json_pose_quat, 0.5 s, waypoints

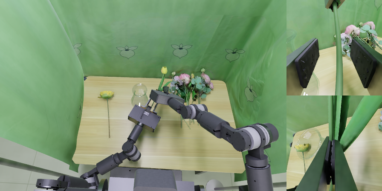R 554 -28 221, 64 37 -68, 6 -90 -44, 0. L 515 -10 167, 90 -40 -15, -41 -91 -2, 39. Camera 39 35 1246, 43 1 -90, 5 -100 1
{"right": {"position": [0.554, -0.028, 0.221], "rotation": [0.220, -0.914, 0.051, -0.337], "gripper": 0.000}, "left": {"position": [0.515, -0.010, 0.167], "rotation": [0.128, 0.740, -0.168, 0.638], "gripper": 0.039}}

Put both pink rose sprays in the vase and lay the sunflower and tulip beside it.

{"right": {"position": [0.554, -0.028, 0.222], "rotation": [0.217, -0.915, 0.042, -0.337]}, "left": {"position": [0.515, -0.010, 0.168], "gripper": 0.000}}
